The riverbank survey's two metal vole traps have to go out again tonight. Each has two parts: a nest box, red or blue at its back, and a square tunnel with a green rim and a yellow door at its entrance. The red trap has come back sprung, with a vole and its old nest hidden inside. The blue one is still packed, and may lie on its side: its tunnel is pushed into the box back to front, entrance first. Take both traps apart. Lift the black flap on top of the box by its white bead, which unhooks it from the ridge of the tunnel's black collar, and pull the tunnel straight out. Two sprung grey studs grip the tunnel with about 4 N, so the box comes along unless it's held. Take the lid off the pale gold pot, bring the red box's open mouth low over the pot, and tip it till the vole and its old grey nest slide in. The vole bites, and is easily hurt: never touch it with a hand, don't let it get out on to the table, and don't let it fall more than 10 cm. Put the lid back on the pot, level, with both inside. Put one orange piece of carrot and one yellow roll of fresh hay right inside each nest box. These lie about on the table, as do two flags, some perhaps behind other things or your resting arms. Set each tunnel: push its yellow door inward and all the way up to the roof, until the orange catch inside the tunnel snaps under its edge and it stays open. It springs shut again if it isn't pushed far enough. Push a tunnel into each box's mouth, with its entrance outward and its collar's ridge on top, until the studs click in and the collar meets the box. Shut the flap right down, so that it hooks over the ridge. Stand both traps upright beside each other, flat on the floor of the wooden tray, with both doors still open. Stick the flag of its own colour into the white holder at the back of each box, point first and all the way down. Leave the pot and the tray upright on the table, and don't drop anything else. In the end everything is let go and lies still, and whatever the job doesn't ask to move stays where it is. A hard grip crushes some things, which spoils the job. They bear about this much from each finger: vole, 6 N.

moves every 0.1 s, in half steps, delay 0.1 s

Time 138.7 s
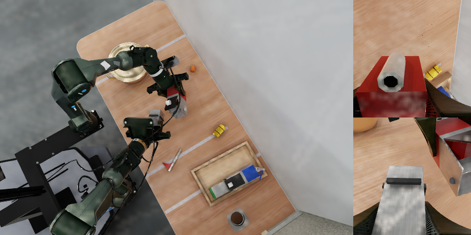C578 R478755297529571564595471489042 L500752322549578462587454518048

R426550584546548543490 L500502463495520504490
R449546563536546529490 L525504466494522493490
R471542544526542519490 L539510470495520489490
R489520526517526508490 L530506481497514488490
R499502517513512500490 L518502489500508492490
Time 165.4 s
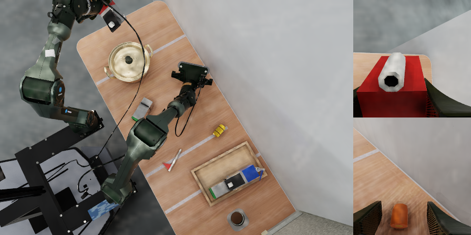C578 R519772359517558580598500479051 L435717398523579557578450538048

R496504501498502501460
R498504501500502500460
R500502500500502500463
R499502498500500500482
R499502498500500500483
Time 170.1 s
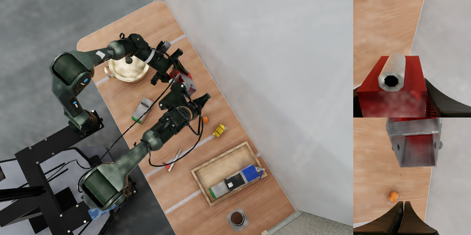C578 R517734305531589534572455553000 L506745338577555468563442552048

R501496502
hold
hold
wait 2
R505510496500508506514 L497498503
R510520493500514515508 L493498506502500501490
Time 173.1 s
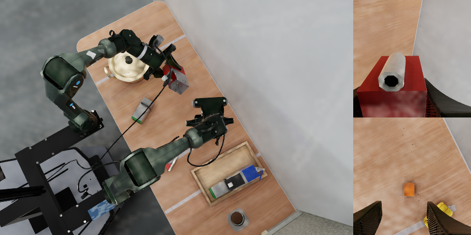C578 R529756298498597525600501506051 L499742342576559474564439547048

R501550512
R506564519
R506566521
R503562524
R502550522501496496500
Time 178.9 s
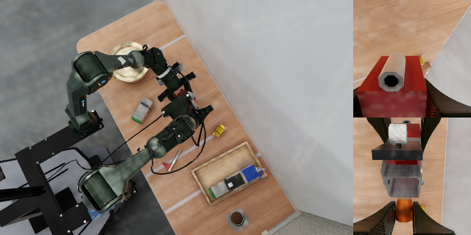C578 R517738297523592531580464548018 L512757318561557446579461547048

R499528517
R498526515
R498526513
R496528514
R496528514
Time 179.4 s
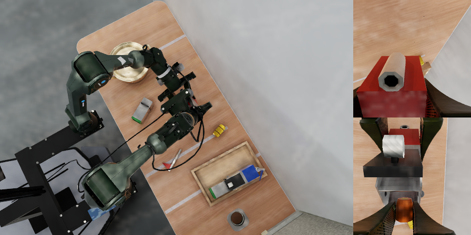C578 R516741301524592532580463547018 L512757318561557446579461547048

R497526511
R498522509
R499518504
R499516502
R498516501
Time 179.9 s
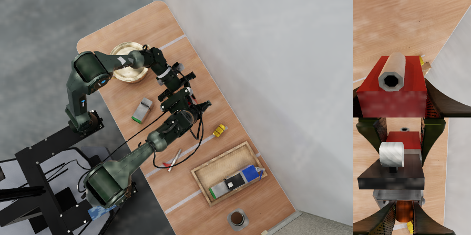C578 R516742302523592532580463547018 L512757318561557446579461547048

R498514501499500502514
R498514501499500502508
R498512501499498502505
R501508502
R500504500
hold
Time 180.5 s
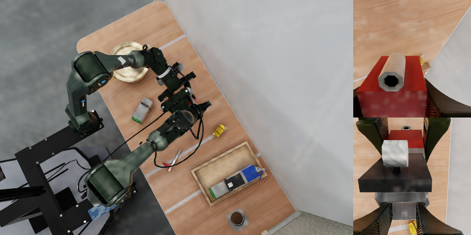C578 R516744302523592531580464548026 L512757318562557446579461548048

hold
hold
hold
hold
hold
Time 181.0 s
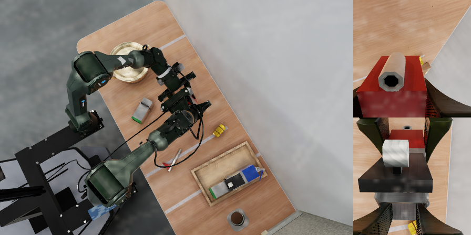C578 R516744302523592531580464548026 L512757318562557446579461548048

hold
R502492491
R503484482
R512478463502508501500 L498500501
R522472448504514501500
R535488440510532507509 L493500506
R542508438516546512509 L490500509500498500490
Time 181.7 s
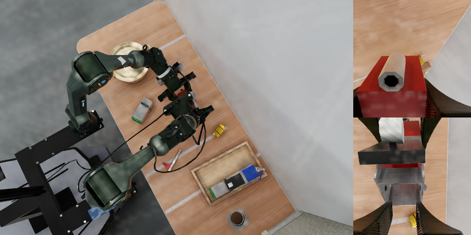C578 R518742297523592532583464544027 L512757318561557446579461548048

R537518450524556518516 L487500514
R533518463531562520512 L486500517499496498490
R529514479536566523516 L483498520
R527514486536566525511 L483498520499496498490
R533522486533568526507 L484496517
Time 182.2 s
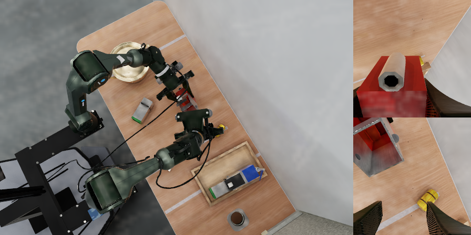C578 R524746289523589538596473503052 L510757320562557446578460548048

R541532482529568527500 L486496515499496498490
R550542473524570526500 L487496514
R558548462520570525500 L489494512499496498490
R552544464514560521500 L490494509
R542536467509548516500 L490494507
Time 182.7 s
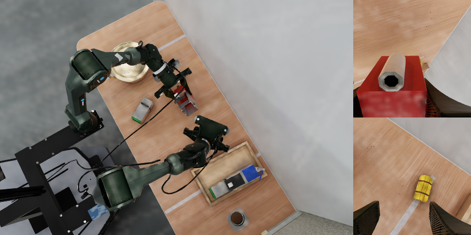C578 R532754284526587542589495455056 L508757322563556446577460549048

R525518480505528509500 L493494506
R516504489503514503500 L495494506
R511496495501506498500 L495494504
R511494495 L495494506
R511494495 L495494506
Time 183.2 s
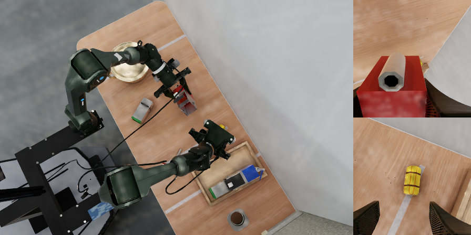C578 R535759282527588540581502442056 L508757323563556446577460549048

R507494496 L497496503
R505494496
R506496498
R504496499
R504496499
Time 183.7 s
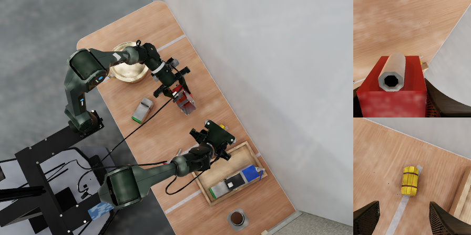C578 R536758281528588539581501441056 L507756323564556447577459550048

R502496501
R502496501
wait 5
R504510505
R507520510500502500500
R516542518500504500500
R520560527501508502500
R520566532501506502500
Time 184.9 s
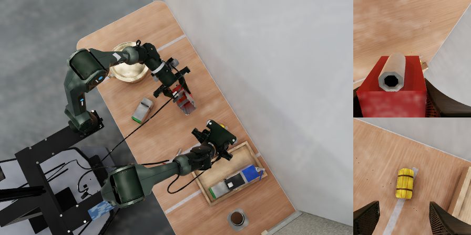C578 R538761282530587539579500439056 L507756323564555447577459550048

R520562532501506502500
R516550527
R513540523
R507528517
R504522513
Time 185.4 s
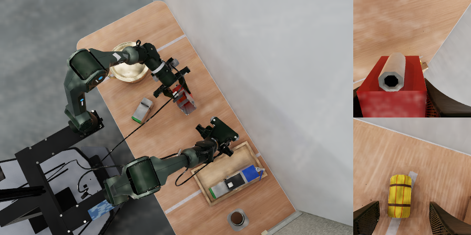C578 R542772286531587538576501436056 L507756323564555447577459550048

R499514511
R498510509
R496508507
R496506507
R496506507
R495508506
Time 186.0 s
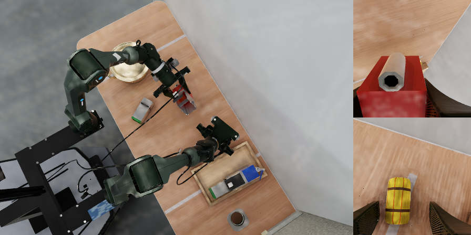C578 R543773287531587538576501436056 L507756323564555447577459550048

R495506506500498500460
R497504503500498500460
R498502501500500500460
R498504499500500500474
R498504499500500500474
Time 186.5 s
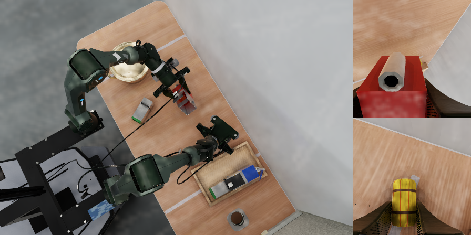C578 R543774288531587538577501436026 L507756323564555447577459550048

R498504499501500502474
R495502497
R495502497
R495502497
R495502497
R496502499
R496502499
R496502499
R496502499
R496502499
R496502501
hold
R498490501
R498478501 L500500500498500499490
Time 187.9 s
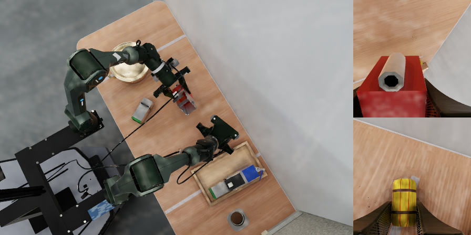C578 R543774288531587538577501436026 L507756323564555447577459550048

R496456499495496497490 L503502503
R498434501491490492490 L508504506498502499490
R494422500481478485490 L517512510496506499490
R488420501472464477490 L528518517494510500490
R482422501463454473490 L530522518497512497490
